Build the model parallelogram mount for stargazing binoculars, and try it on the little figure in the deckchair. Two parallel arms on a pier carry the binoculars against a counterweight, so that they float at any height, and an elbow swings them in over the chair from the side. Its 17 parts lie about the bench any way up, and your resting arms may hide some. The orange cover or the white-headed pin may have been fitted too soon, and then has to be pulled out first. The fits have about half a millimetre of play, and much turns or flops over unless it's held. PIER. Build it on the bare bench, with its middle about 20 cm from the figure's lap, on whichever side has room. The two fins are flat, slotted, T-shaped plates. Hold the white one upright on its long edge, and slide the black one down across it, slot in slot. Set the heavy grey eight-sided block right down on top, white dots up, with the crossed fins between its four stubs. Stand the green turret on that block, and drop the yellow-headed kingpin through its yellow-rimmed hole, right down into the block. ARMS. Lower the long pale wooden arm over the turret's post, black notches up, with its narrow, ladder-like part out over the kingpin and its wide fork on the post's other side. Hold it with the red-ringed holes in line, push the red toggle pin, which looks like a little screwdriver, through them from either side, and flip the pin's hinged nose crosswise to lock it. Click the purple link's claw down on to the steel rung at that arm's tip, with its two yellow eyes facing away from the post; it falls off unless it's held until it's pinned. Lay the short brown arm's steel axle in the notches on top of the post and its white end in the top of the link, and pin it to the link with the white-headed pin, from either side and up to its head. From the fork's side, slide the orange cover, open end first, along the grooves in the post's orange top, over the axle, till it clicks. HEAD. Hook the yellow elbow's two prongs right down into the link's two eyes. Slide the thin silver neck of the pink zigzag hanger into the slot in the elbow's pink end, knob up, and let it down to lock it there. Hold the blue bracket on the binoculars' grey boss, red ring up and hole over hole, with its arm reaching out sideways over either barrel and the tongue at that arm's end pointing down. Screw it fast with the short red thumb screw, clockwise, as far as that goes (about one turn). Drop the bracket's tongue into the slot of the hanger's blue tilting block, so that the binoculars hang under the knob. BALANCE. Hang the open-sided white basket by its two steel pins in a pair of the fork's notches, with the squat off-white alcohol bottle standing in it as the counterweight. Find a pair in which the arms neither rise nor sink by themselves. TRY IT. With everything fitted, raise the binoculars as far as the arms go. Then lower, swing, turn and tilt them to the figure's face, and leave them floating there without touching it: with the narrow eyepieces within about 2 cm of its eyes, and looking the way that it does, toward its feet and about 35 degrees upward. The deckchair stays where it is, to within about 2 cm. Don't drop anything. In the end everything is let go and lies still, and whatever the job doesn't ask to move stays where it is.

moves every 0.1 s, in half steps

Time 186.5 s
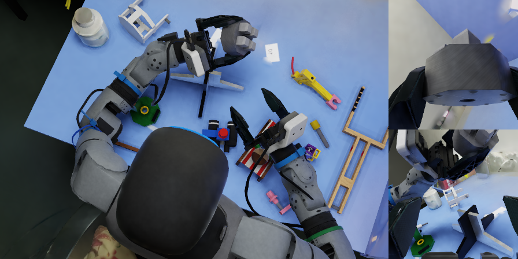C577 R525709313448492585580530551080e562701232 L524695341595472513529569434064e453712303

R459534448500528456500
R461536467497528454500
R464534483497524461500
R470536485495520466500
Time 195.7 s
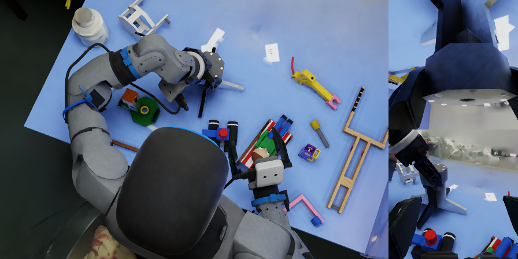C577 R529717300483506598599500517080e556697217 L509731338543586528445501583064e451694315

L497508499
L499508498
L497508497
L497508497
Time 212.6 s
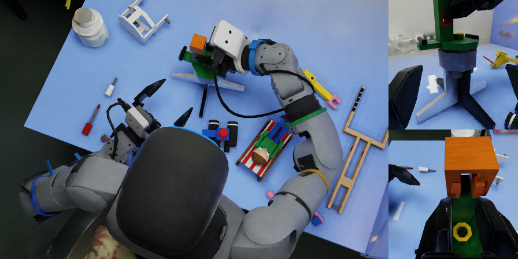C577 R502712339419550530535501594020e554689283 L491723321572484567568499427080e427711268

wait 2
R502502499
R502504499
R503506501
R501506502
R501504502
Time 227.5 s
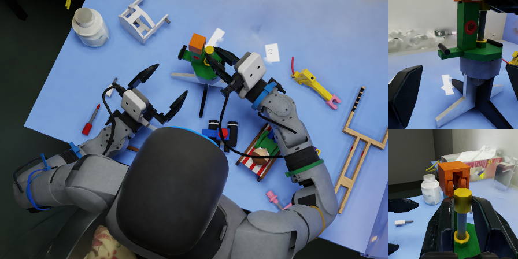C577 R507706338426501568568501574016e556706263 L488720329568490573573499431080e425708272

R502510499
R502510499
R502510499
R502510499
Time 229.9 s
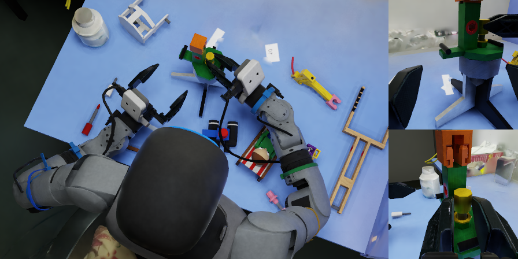C577 R508714338426500568568500574017e554709262 L488720329568490573573499431080e425708272

R499510498
R500512500
R500512500
R500510500
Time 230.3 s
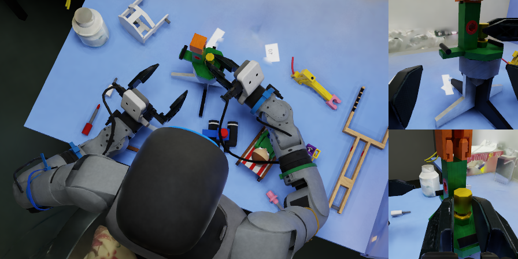C577 R508715338426501567567500574017e553709262 L488720329568490573573499431080e425708272

R499506498
hold
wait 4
R500502500500500500514
R500502500500500500509
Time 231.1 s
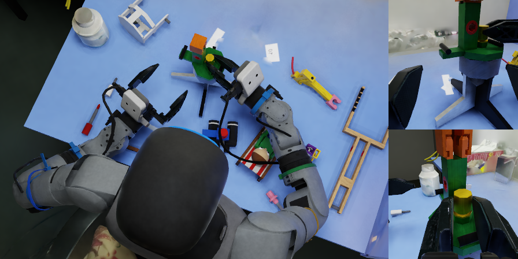C577 R508716338426501568568500574022e553709262 L488720329568490573573499431080e425708272

R500502500500500500507
hold
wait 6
R506500494 L500488500
R514500487 L498476501
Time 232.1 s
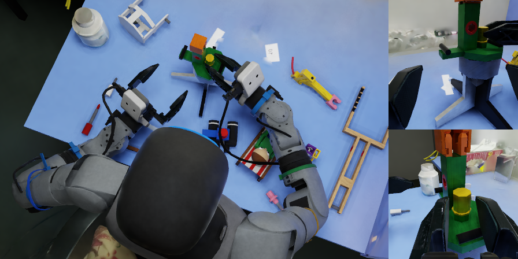C577 R509716337427501568568501573025e553709262 L488720329568490572573499431080e424707272

R523498480 L498458501
R524494477 L499448503
R524488477500496500500 L501452502
R523482480500494500500 L501462502
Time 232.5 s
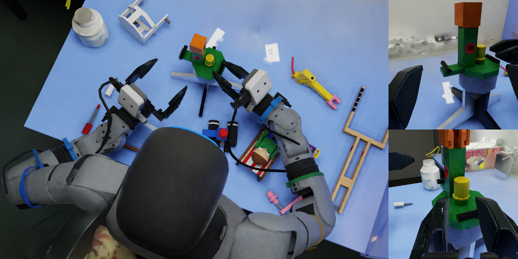C577 R513716333426502567567499574025e556708259 L488712329568490572572499431080e422703273

R513468489496486493500 L498480501
R502458499490478489500 L498490501
R489444512485468482500 L499496503
R483438518483464481500
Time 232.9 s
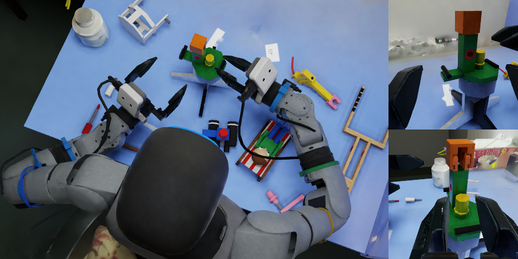C577 R512708334417512555555496584025e561701264 L488711329568490572573498431080e421702273

R485448518481466481500
R491462516480472484500
R496474512483482489500
R497480510489488493500
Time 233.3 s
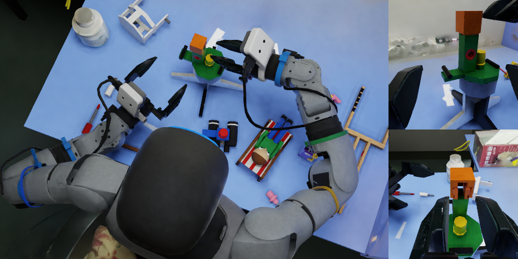C577 R509701337411525538539499592025e561691274 L488711329568490573573498432080e421702273

R501490504493496498500
R503492503
R505492502
R503492503
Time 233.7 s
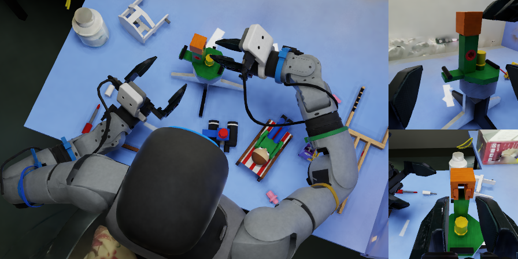C577 R509701337411527536538501593025e560690275 L488711329568490573573499432080e421702273

R503492503
R503492503
R503494503
R503496501
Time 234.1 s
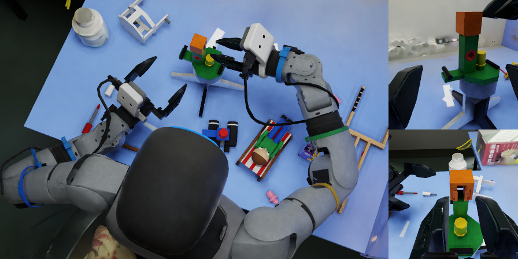C577 R509700337411527537538501592025e561690275 L488711329568490573573499432080e421702273

hold
hold
hold
hold
R492500503500498500515
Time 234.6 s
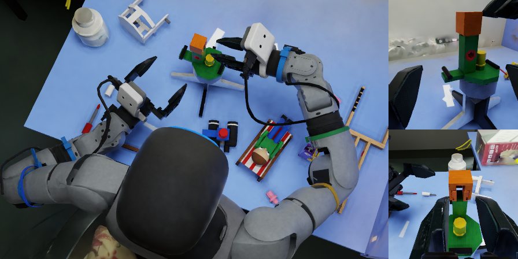C577 R510700337411526537539501592028e560690275 L488711329568490573573499432080e421702273

R487502505500500500515
R476506510500500500509
R470510510
R468512511
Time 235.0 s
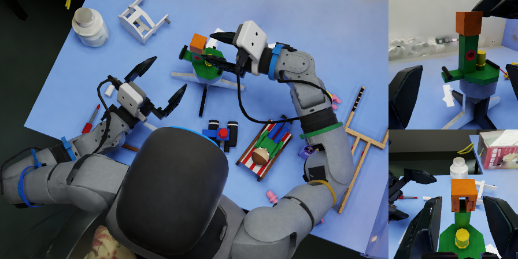C577 R505700338410525536537501593040e559690277 L488710329568490573573499432080e421702273

R473514514
R477514512
R480512511
R487512506
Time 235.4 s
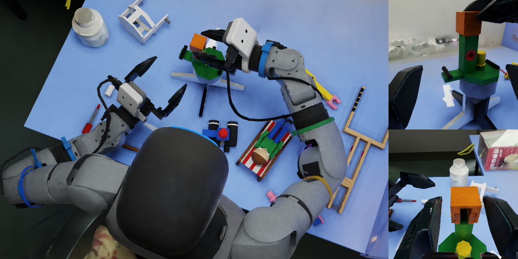C577 R501701340410525536538501593040e556691279 L488710329568490573573499432080e421702273

R489510506
R493508504
R495506504
R498504501
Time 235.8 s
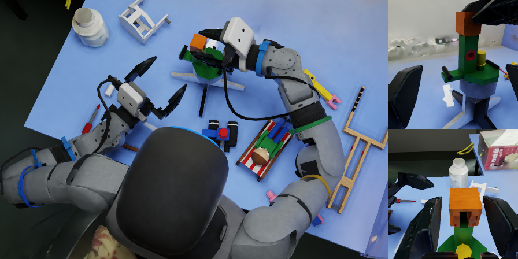C577 R500701340410525536538502592040e556691280 L488710329568490573573499432080e421702273

R498504501
R498504501
R498504501
R498504501
hold
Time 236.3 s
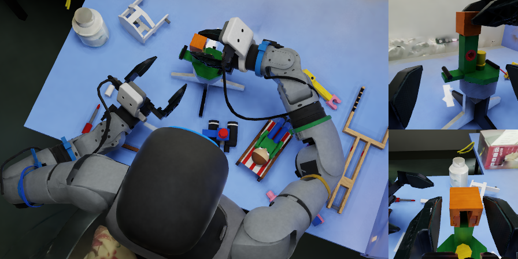C577 R500702340411526536538501593040e555691280 L488710329568490573573499432080e421702273

hold
hold
R500500500500500500460
R500500500500500500460
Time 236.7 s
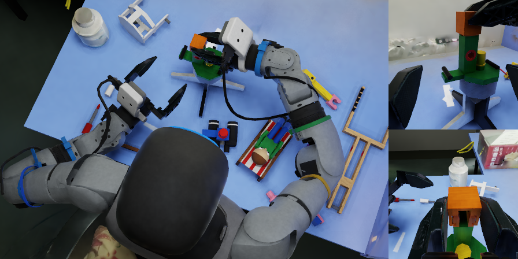C577 R500702341411526537538501592027e555691280 L488710329568490573573499432080e421702273

R499500498500500500473
R499500498500500500473
R499500498500500500473
hold
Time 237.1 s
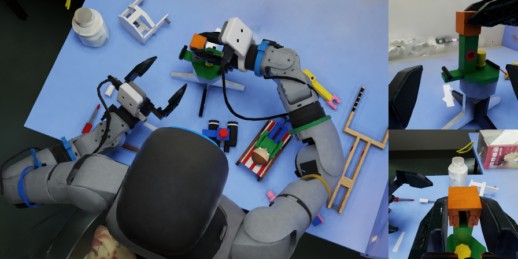C577 R500702341411526537538500592027e555691280 L488710329568490573573499432080e421702273

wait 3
R498500501
R495500504
R493500504
R491500503
R491500503
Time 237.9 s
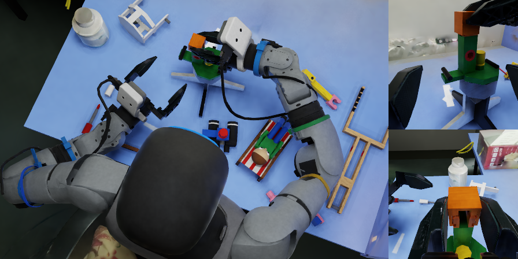C577 R500702341411526537538501592027e555691280 L488710329568490573573499432080e421702273

R491500503
R489500504
R487500505
R487500505
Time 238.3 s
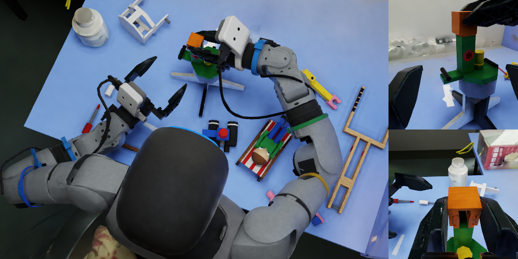C577 R499702341411526537539501592027e554691281 L488710329568490573573499432080e421702273

R500500500
R500500500
hold
hold
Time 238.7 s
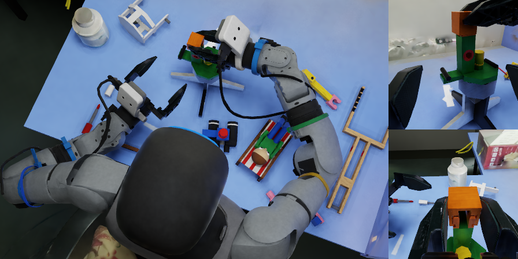C577 R499702342411527537539501592027e554691281 L488710329568490573573499432080e421702273

hold
R497500499 L507500502500494500460
L514500504502486499460
R501500496 L532502506502470499466
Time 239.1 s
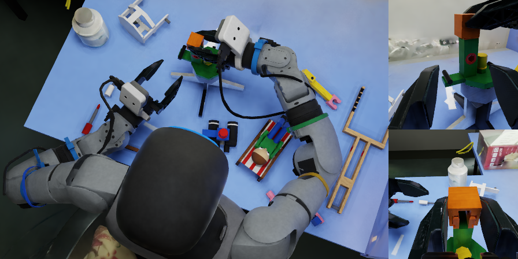C577 R499702341411526537538501592027e554691281 L489710331563488577577498437044e424706274

R502500495500498500490 L543506509502460499485
R503500497 L547506507503458501495
R504500499 L543510502501462504500
R504500499 L532510500502472506500
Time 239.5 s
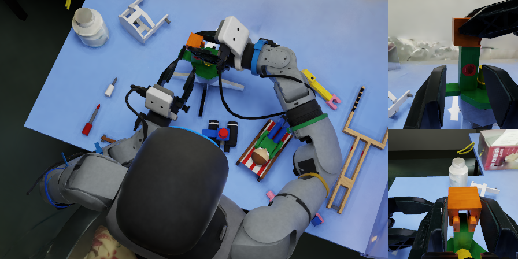C577 R499702341411526537538500593027e554691281 L496709333542486590590497457034e435717273

L525510498501480504500
L514510497499492504500
L509506495
L506504494
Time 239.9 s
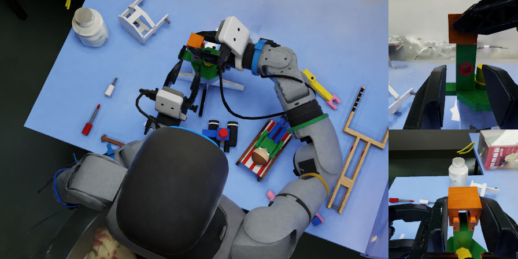C577 R499702341411526536538500593027e555691281 L498710333536486592593498463034e440720273

L506502494
L506502494
L507500496
L505500496
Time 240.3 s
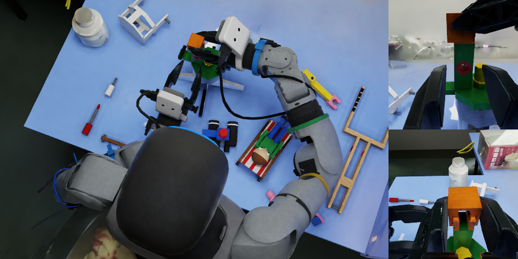C577 R499702341411526536538500593027e555691281 L498711333537487592593499463034e440720273

hold
hold
hold
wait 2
L503498508
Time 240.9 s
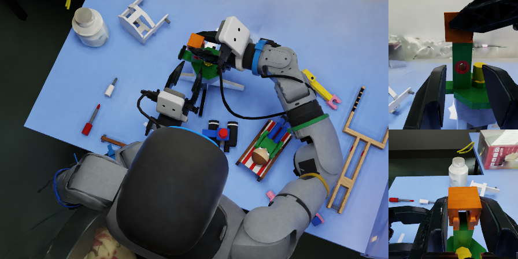C577 R499702341411527536538500593027e555691281 L499711333537486592593499463034e440720274

L505496515
L507498525500498500500
L507502532
L506502530
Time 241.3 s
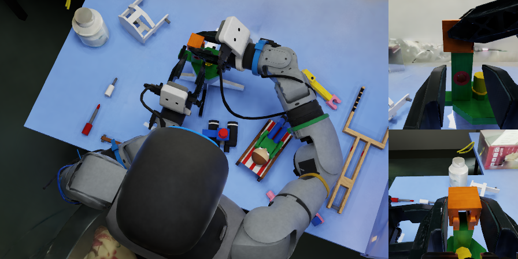C577 R499702341411527536538500593027e555691281 L501709336536485592593498463034e442721276

L505504526
L503504520
L501504516
L499504511
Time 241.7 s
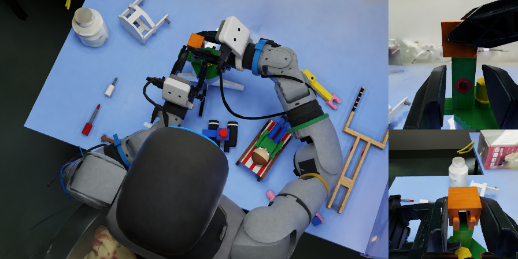C577 R499702341411527536538500593027e555691281 L501709339536485592593499463034e444721278

L498504507
L498502505
L498502505
L498502505
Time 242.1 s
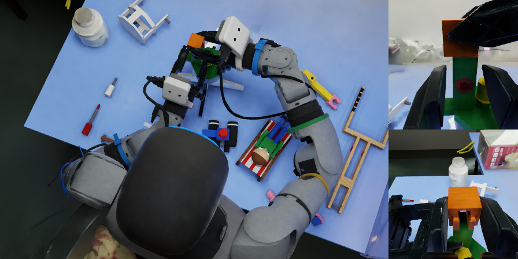C577 R499702341411527536538500593027e555691281 L501709339536486592593499463034e444721278

hold
hold
hold
hold
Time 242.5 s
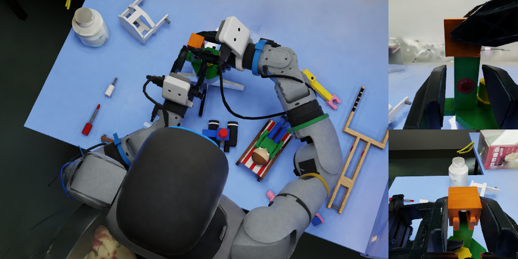C577 R499702341411527536538500593027e555691281 L501709340536486592593499463034e444721279

L500500500502500499465
L500500500502500499465
L500498500502498499479
L500498500500498500479
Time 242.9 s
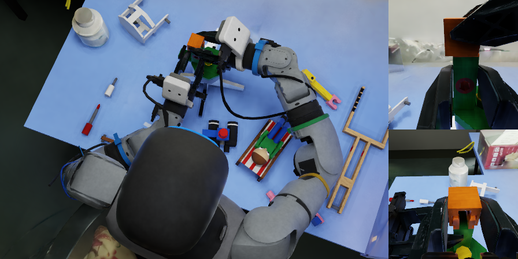C577 R499702341411527536538500593027e555691281 L501710340536486592593498463022e444721279

L500500500501500502478
hold
hold
hold
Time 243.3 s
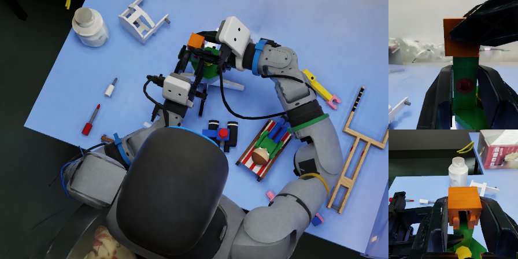C577 R499702341411527537538501592027e555691281 L501710340536486592593499463022e444721279

hold
R496500501
R494500502
R492500503
R491498505
R491498503
R491500503
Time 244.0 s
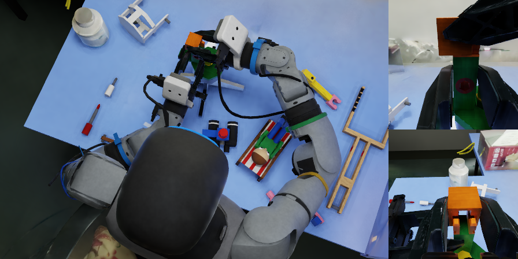C577 R498702341411526536538501592027e554691281 L501710340536486592593499463022e444721279

R491500503
R489500504
R491500503
R491500503
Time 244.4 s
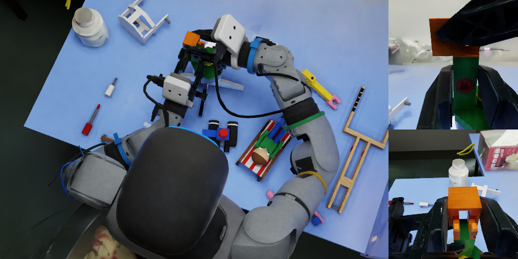C577 R497702342411526537538501592027e553691282 L501710340536486592593499463022e444721279

R491500503
R489498504
R489500504
R489500504
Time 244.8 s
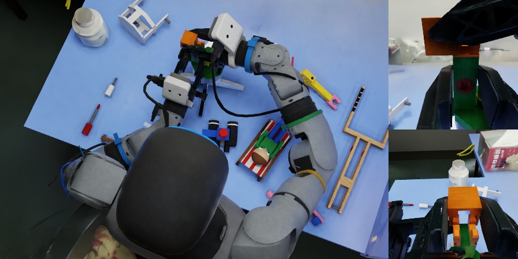C577 R496702342411526537538501592027e552691283 L501710340536486592593499463022e444721279

R489500504
R489500504
R491500505
R491500505
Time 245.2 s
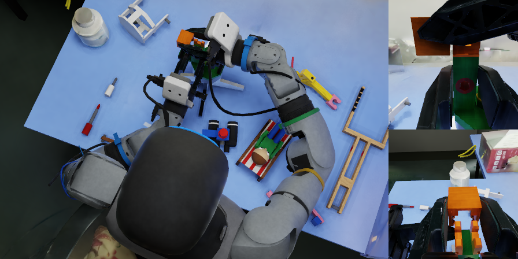C577 R494702343410526536538502593027e551691283 L501710340536486592593499463022e444721279

R493500504
R493498504
R493496504
R493496504
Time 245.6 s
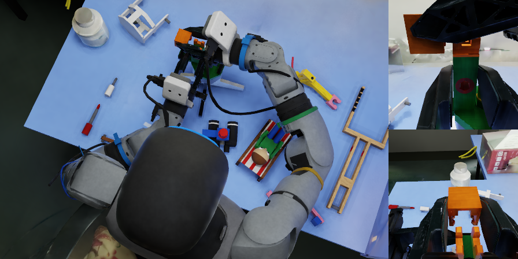C577 R493701343410526536537502593027e551691284 L501710340536486592593499463022e444721279

R493496504
R493496504
R493494504
R493494504
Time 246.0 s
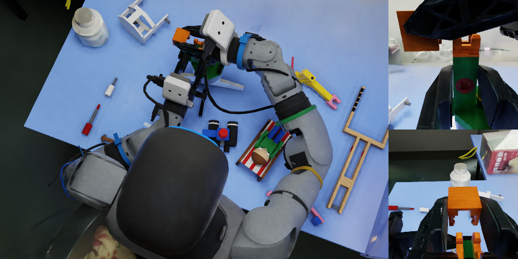C577 R492701343410526536537501593027e550690285 L501710340536486592593499463022e444721279

R494494506
R492494507
R493494504
R497496503
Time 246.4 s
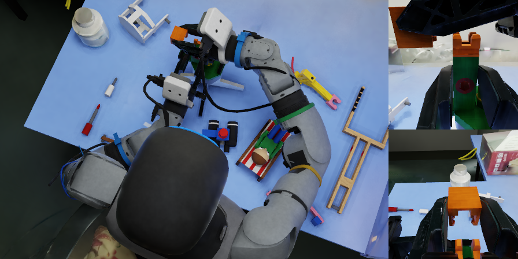C577 R491700344410527536537501593027e550690285 L501710340536486592593499463022e444721279

R499496503
R499496503
R498496501
R499496503
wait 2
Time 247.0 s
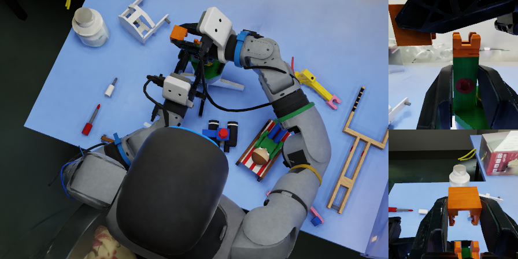C577 R491700344411527536538501593027e549689285 L501710340536486592593499463022e444721279

hold
hold
L500500500500500500514
L500500500500498500512
L500500500500500500510
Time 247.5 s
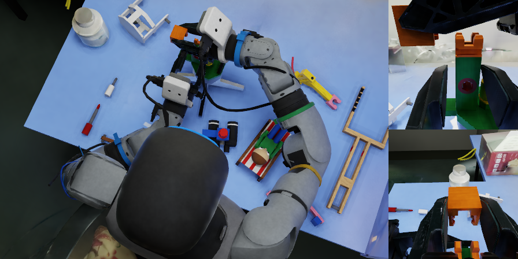C577 R491700344411527536538501593027e549689285 L501709340535485592593499464032e444721279

hold
L503500497
hold
hold
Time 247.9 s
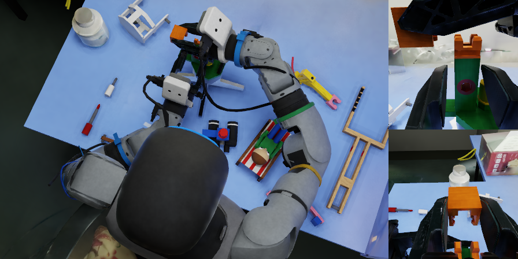C577 R491700344411527536538501593027e549689285 L501709340536485592593499464032e444721278

hold
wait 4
L497502491
L494504481
L490504472
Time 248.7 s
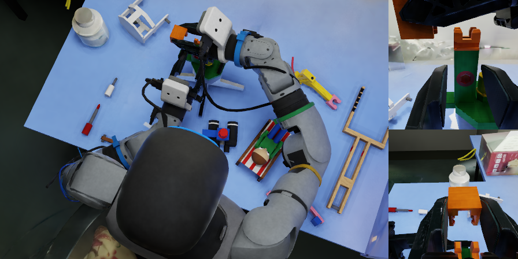C577 R491700344411527536538501593027e549689285 L500711338536487592593499463032e443721277

L489500468
L485498467
L481498469502498499500
L470496491497496503500
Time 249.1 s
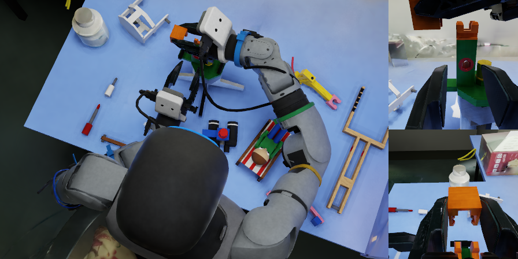C577 R491700344411527536538501593027e549689285 L497711333536488593593499464032e439719273

L462494513494496506500
L440498542488492508500
L422504556484490508500
L402508565484484508500
